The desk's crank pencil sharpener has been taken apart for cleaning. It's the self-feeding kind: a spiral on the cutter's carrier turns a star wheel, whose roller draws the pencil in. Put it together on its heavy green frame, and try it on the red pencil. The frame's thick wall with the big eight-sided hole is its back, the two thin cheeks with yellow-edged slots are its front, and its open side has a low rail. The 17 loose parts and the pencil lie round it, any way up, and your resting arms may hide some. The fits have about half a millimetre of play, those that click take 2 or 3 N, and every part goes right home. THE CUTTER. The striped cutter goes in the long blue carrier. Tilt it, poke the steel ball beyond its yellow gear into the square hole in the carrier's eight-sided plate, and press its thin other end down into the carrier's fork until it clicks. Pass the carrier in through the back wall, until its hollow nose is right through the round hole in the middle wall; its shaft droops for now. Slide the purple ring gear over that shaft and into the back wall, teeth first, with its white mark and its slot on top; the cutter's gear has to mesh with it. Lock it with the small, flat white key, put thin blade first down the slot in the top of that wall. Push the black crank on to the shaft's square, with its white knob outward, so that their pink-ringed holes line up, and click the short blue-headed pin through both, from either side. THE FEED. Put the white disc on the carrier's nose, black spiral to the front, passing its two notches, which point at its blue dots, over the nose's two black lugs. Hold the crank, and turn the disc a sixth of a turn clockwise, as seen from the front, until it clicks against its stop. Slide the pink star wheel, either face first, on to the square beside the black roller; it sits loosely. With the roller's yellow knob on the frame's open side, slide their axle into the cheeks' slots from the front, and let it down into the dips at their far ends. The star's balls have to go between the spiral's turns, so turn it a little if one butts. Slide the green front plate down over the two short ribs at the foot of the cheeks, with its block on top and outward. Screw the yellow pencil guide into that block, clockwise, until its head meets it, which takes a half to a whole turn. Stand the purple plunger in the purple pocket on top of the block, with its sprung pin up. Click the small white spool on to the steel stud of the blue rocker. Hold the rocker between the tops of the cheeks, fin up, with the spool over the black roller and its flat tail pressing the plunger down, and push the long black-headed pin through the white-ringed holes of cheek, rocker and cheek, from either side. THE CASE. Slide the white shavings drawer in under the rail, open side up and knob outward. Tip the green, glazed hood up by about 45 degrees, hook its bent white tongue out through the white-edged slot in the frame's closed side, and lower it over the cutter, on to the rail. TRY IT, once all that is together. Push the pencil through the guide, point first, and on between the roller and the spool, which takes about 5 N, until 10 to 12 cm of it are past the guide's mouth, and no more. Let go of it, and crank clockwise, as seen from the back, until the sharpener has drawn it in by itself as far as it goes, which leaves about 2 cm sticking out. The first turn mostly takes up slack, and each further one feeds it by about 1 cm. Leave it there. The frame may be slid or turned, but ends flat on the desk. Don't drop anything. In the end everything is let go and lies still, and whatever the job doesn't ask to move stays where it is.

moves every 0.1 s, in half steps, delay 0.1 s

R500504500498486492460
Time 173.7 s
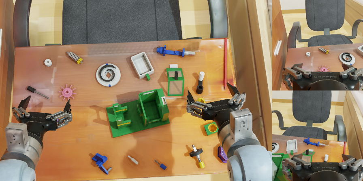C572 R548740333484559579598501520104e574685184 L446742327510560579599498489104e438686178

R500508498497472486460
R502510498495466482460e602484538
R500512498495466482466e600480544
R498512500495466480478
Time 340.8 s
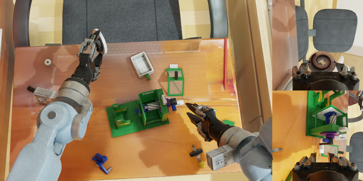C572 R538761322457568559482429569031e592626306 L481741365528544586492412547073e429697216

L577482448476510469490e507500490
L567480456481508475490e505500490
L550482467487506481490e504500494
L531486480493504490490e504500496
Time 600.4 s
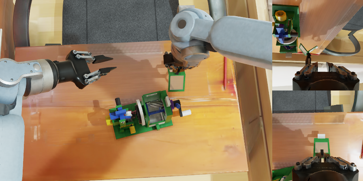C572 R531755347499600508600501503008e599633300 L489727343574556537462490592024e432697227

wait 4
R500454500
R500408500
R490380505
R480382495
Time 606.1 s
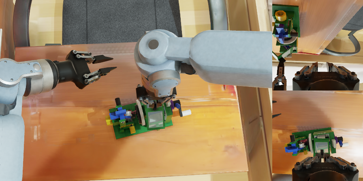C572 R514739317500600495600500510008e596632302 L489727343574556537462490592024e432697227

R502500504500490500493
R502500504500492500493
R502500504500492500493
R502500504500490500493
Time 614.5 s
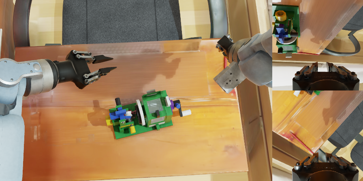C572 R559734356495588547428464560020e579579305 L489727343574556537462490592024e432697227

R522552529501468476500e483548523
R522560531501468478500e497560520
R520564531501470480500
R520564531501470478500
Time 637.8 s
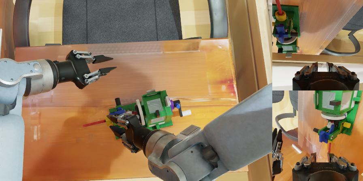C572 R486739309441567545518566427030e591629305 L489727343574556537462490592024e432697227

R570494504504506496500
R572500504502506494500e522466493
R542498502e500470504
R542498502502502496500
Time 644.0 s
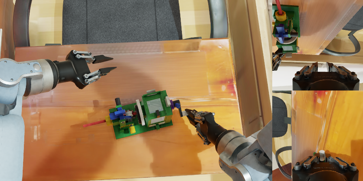C572 R537764321458568560518571432014e594630304 L489727343574556537462490592024e432697227

R498454494
R496452504
R491456520
R488462529
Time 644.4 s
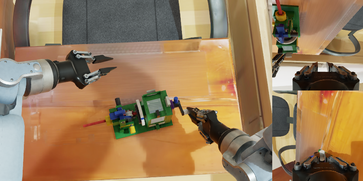C572 R537756321458568560518571432014e596623304 L489727343574556537462490592024e432697227

R488472539
R485482545
R485498549
R485510551
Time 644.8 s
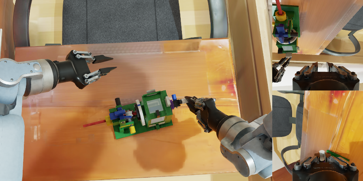C572 R536752328458568560518571432014e595617305 L489727343574556537462490592024e432697227

R488526541
R490536532
R493544518
R496548508
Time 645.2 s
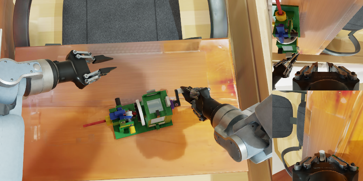C572 R534757336458568560518571432014e592620306 L489727343574556537462490592024e432697227

R500548494
R503546482
R506538468
R508532460
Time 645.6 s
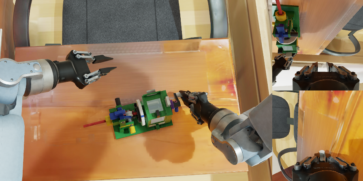C572 R534765334458568560518571432014e591628306 L489727343574556537462490592024e432697227

R511518453
R511506449
R511490451
R509478454
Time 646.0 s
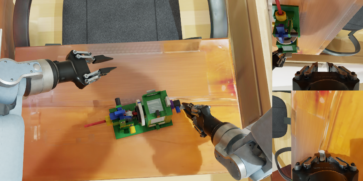C572 R536768326458568560518571432014e592632304 L489727343574556537462490592024e432697227

R506466466
R503458474
R499452488
R496450500
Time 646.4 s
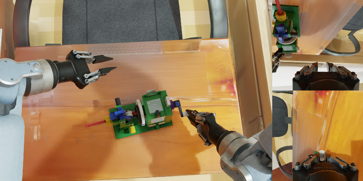C572 R538761320458568560518571432014e595628304 L489727343574556537462490592024e432697227

R493454514
R491458526
R488470535
R486478543e502472502
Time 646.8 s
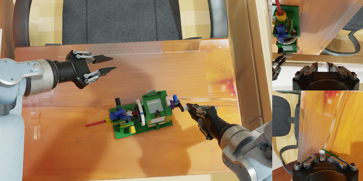C572 R537753323458568560518571432014e596620305 L489727343574556537462490592024e432697227

R485494547e498486502
R485502553
R488520543
R488530537
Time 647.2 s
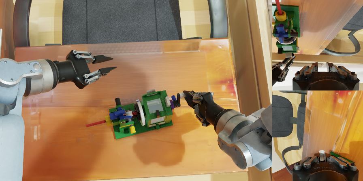C572 R535752331458568560518571432014e596617305 L489727343574556537462490592024e432697227

R493542524
R495548514
R498550498
R501548488
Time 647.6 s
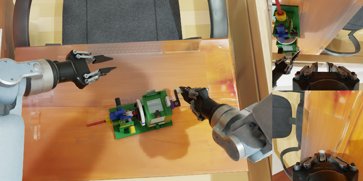C572 R533760336458568560518571432014e592624306 L489727343574556537462490592024e432697227

R505542474
R508534464
R508522456
R511512451
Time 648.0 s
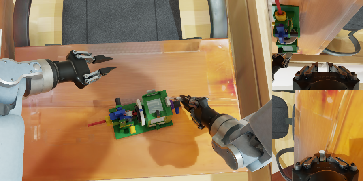C572 R535767331458568560518571432014e592631305 L489727343574556537462490592024e432697227

R511496451
R511484451
R506470460
R504460470
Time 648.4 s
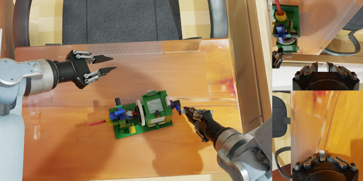C572 R537766323458568560518571432014e594632303 L489727343574556537462490592024e432697227

R501454484
R498450494
R494452508
R491456520
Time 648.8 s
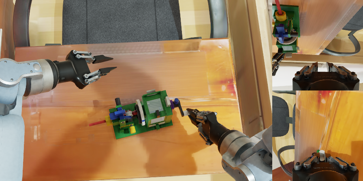C572 R538757320458568560518571432013e597625304 L489727343574556537462490592024e432697227

R488466531
R488472541
R490484528
R490494528
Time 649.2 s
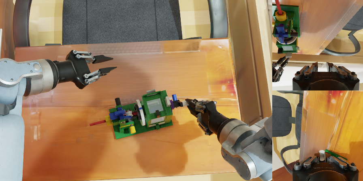C572 R536752326458568560518571432013e597618304 L489727343574556537462490592024e432697227

R490502530
R488502535
R493502520
R495506514
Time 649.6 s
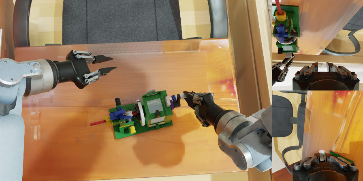C572 R535752331458568560518571432013e595617305 L489727343574556537462490592024e432697227

R495510514
R495512514
R495512512
R495512510
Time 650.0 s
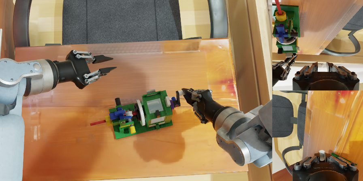C572 R534753333458568560518571432014e594618306 L489727343574556537462490592024e432697227

R495512510
R496510506
R498504502
hold
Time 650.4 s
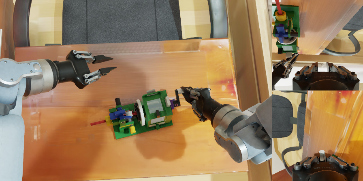C572 R534755335458568560518571432014e594619306 L489727343574556537462490592024e432697227

hold
hold
R496520506
R493538512
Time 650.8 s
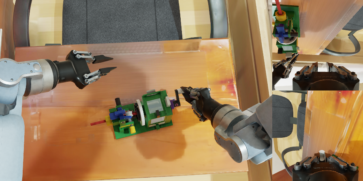C572 R534755335458568560518571432014e593620306 L489727343574556537462490592024e432697227

R496548502
R498548492
R501544476
R504538466
